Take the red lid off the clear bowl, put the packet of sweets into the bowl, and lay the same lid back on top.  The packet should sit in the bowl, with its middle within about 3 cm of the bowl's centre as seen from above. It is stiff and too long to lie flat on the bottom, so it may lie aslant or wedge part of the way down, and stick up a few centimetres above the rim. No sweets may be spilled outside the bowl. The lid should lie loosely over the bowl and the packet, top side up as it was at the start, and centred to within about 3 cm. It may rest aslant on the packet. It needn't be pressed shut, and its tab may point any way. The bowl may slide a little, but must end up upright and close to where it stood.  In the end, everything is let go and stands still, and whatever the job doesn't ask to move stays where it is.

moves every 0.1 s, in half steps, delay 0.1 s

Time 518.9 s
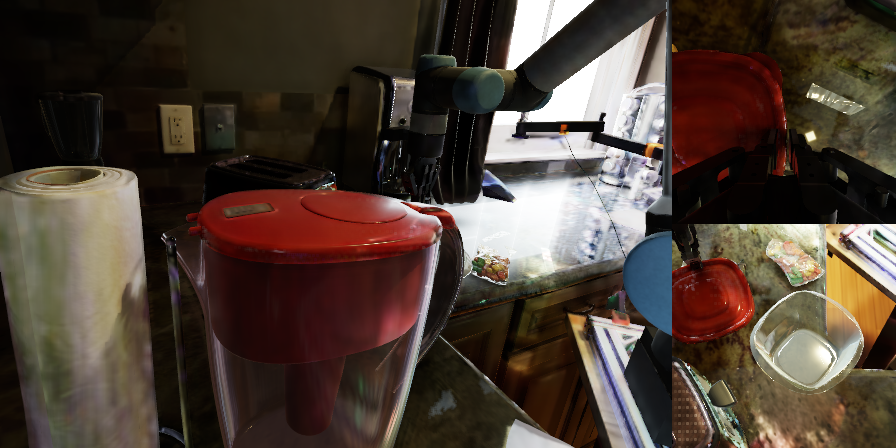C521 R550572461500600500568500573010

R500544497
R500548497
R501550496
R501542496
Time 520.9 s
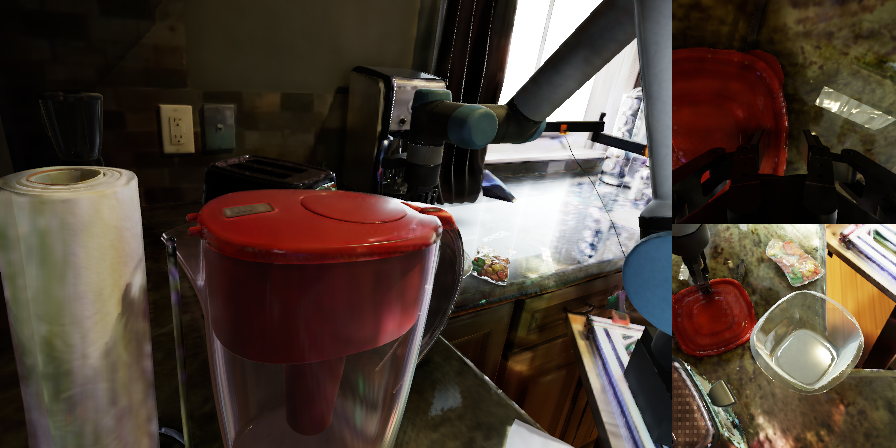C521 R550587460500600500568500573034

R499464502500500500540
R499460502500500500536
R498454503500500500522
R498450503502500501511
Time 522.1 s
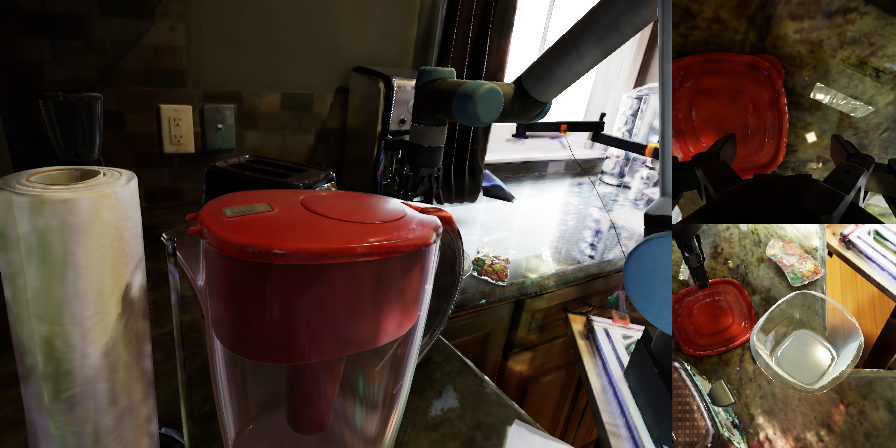C521 R550577460500600500568500573085

hold
hold
R500504500
R501504498
R501504498
R501504498
R501504498
R501504498
R501504498
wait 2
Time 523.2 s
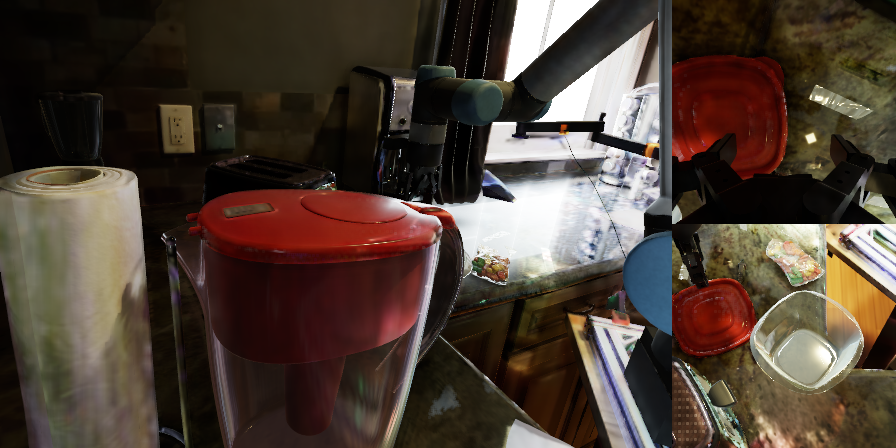C521 R550576460500600500568500573085

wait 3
R504498498500502500500
R512496494500510500500
R524494486500522500500
R540490475500536500500
R556486465500552500500
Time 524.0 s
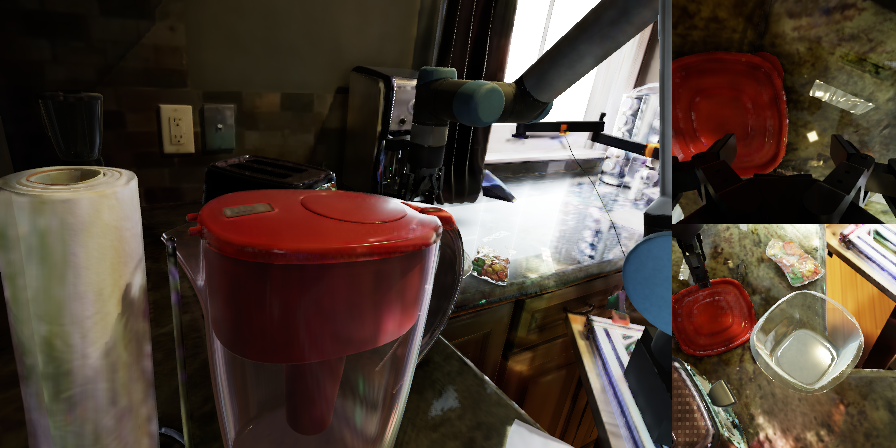C521 R551577459500600499571500571085

R569482455500566500500
R582482445500578500500
R589482435503588500500
R594486426503596500500
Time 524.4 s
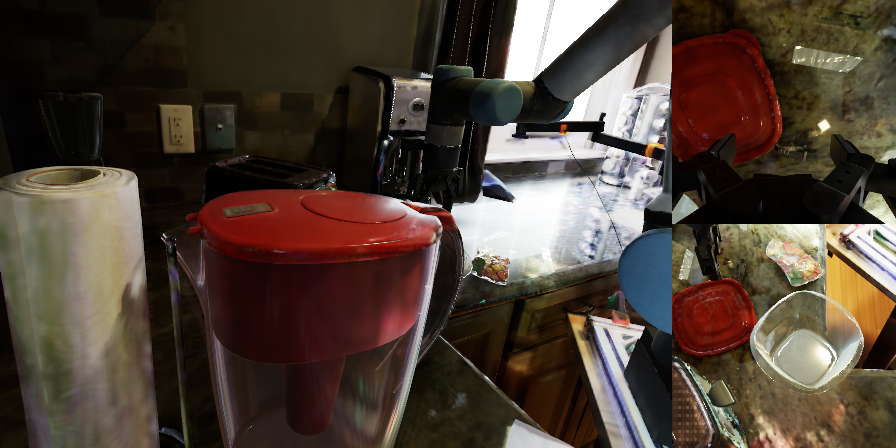C521 R559576454500600499586500551085

R594488419503600500500
R593492415503602500500
R589496413502602501500
R584500413502598501500
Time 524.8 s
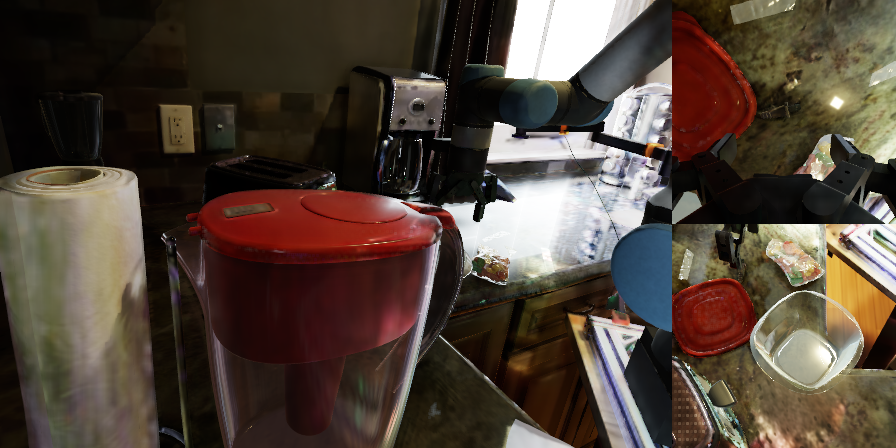C521 R570575444500600499599500513085

R576504417502594501500
R568506424500586500500
R556508432500574500500
R546506445500560500500
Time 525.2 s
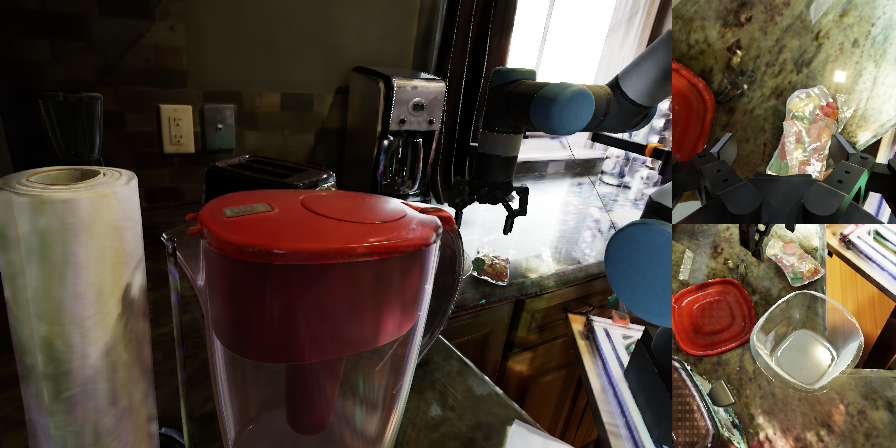C521 R579576434500600499596500474085

R532504459502544501500
R520502475503528500500
R511500486503516500500
R507498495503510500500
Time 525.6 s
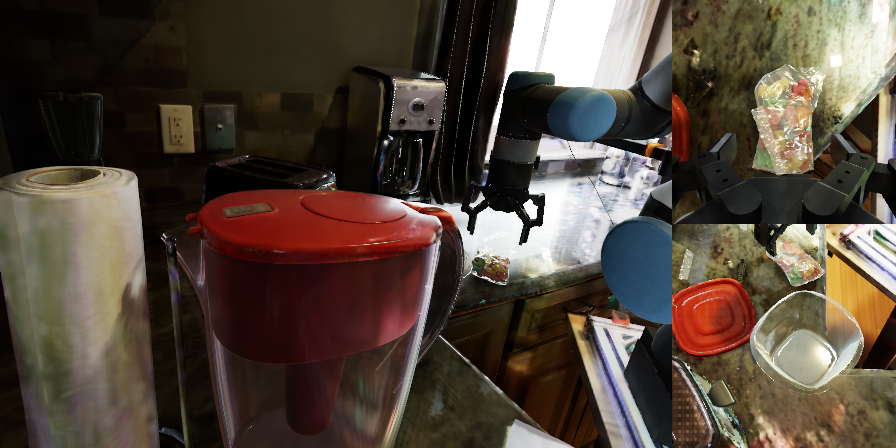C521 R584577428500600499589500455085

R503496500
R502496501
R502496501
R502496501
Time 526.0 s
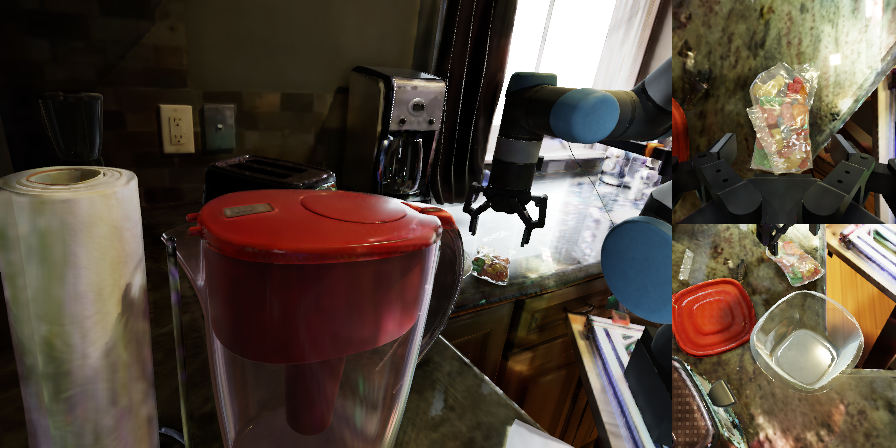C521 R584577428500600500588500452085

hold
hold
hold
hold
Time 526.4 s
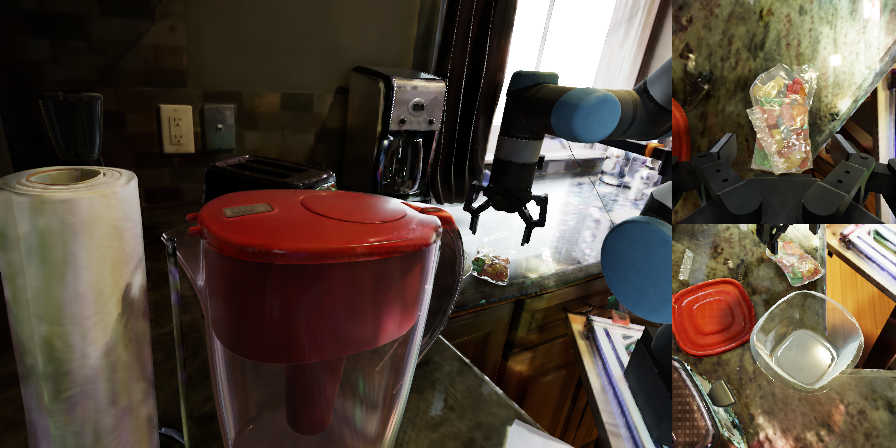C521 R584576428500600500587500451085

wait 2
R498512499499498502500
R498522499
R497532498499496502500
R497536498
R497530498
R497530498498496499500
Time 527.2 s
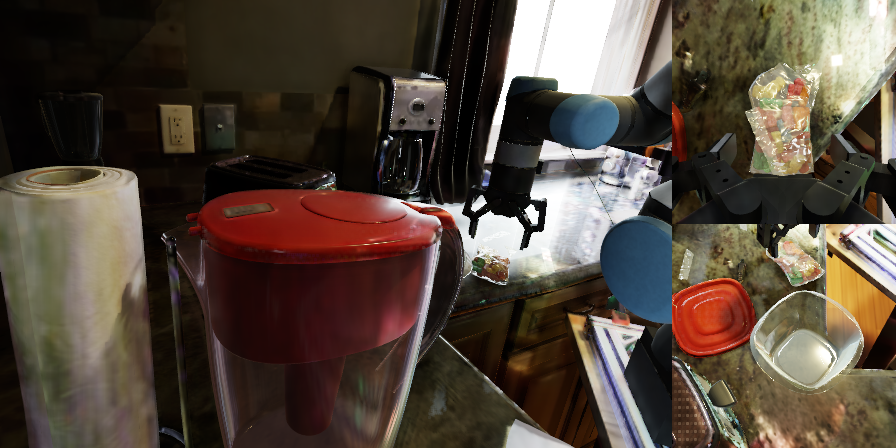C521 R584579428500600500588501452085

R498528499
R498528499
R498528499
R497528498
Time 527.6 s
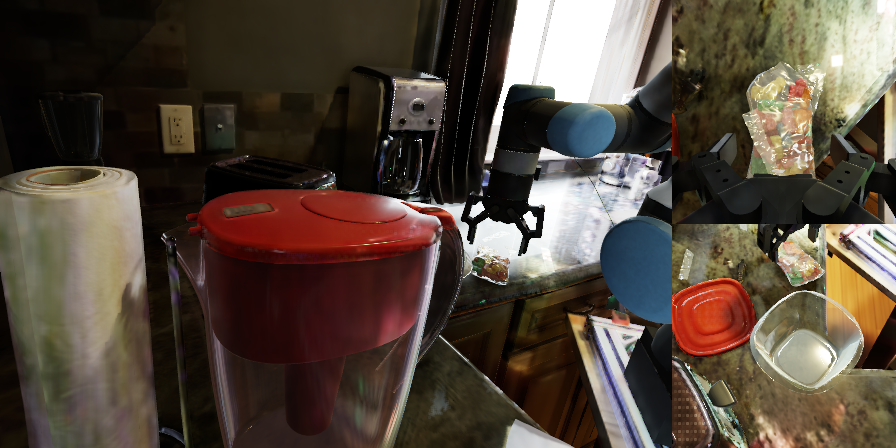C521 R584582428500600500588500453085

R497526498500496500500
R497524498
R498522496
R498520496
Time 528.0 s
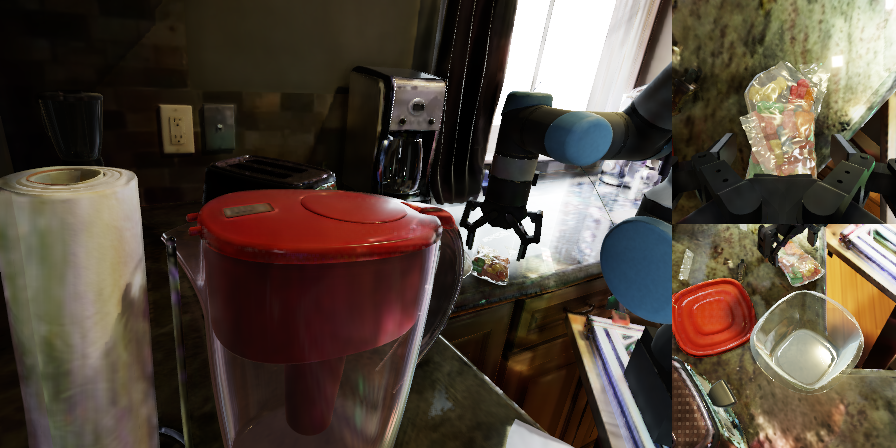C521 R584585428500600500589500454085

R500514497
R500514497
R498512499
R498512499
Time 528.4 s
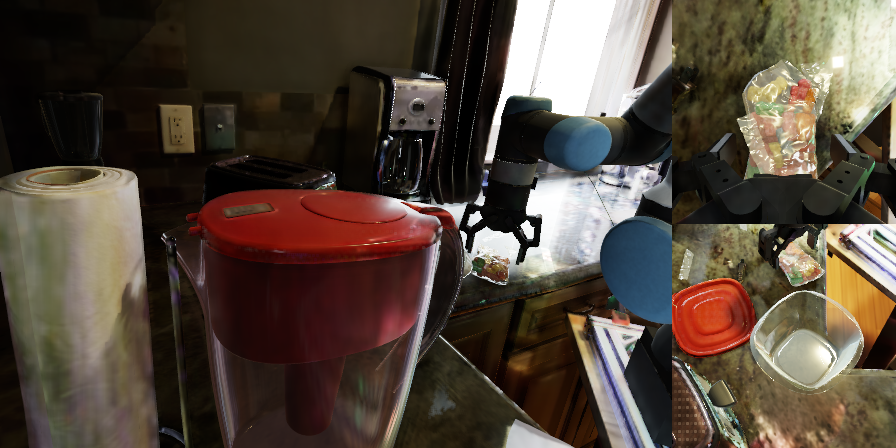C521 R584587428500600501589500455085

R498512499
R498512499
R498512499
R500512497
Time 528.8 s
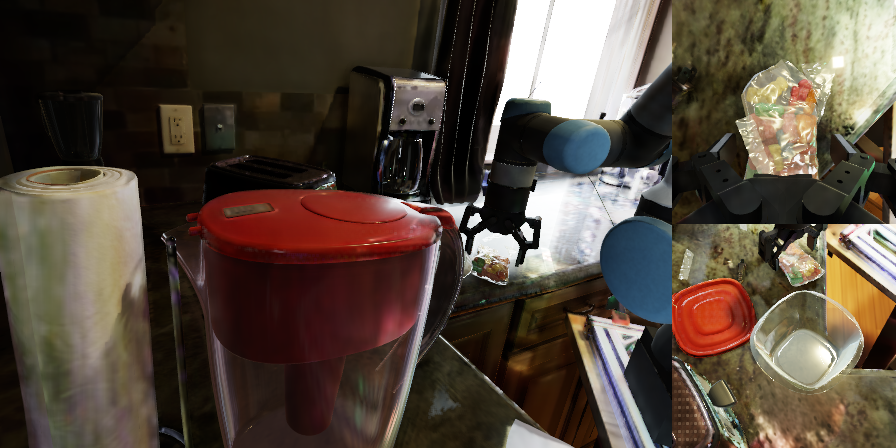C521 R584588428500600501589500455085

R500512497
R500512497
R498512499
R498512499
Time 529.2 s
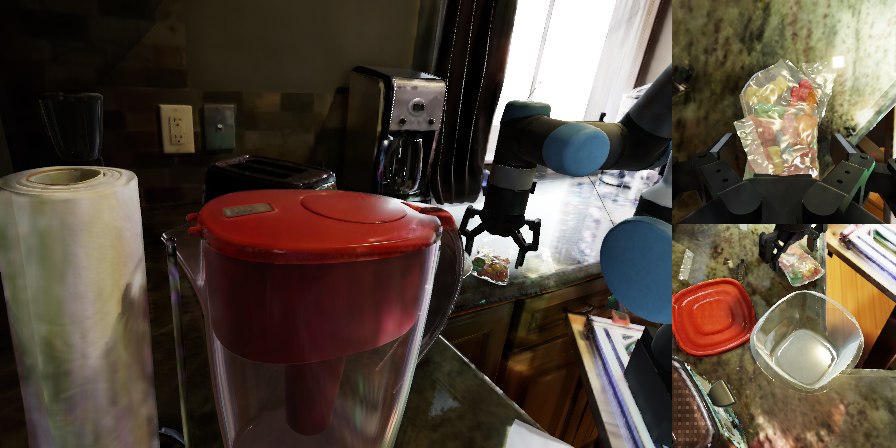C521 R584589428500600501589500455085

R498512499
R498512499
R500510497
R500508497
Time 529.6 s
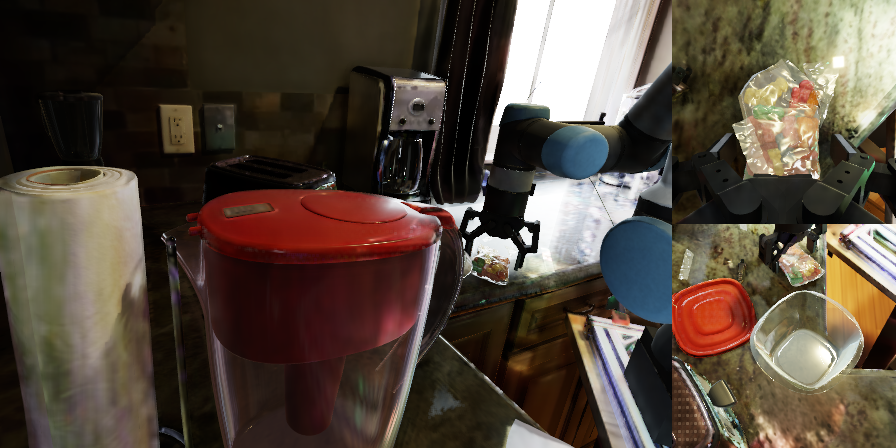C521 R584590428500600501589500455085

R500506497
R500504497
R498504499
hold
hold
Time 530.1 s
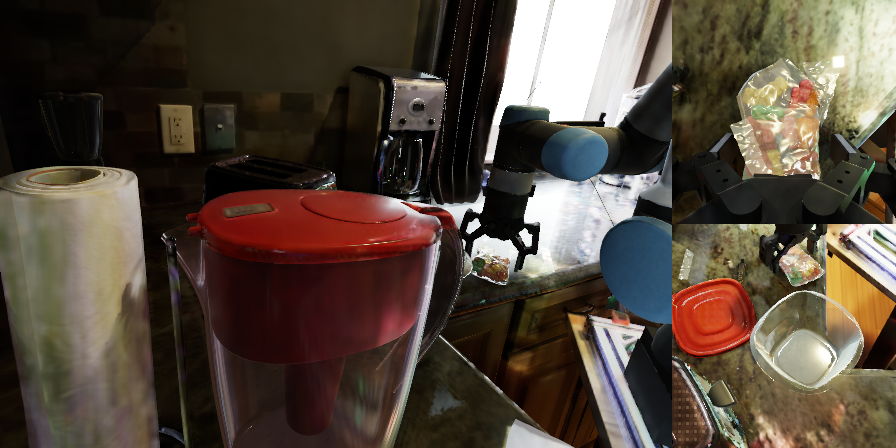C521 R584590428500600500589500455085

hold
hold
hold
hold
R500498500500500500460
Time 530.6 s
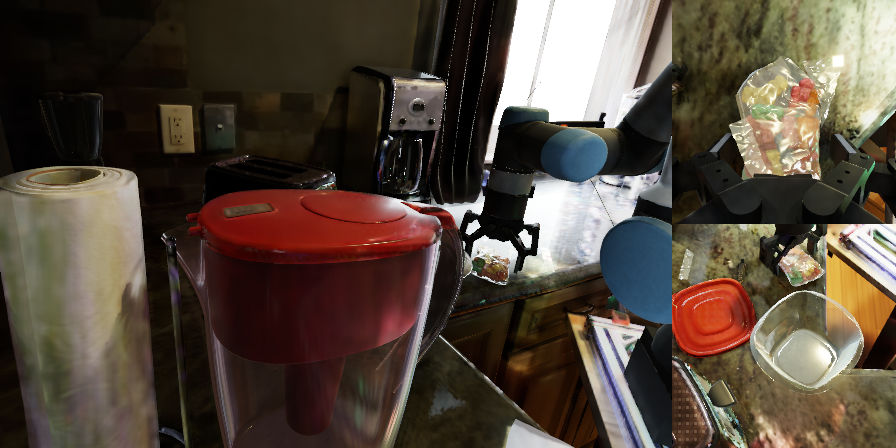C521 R584591427500600500589500455085

R500496500500500500460
R500494500500500500460
R499494502500500500460
R499492502500500500460
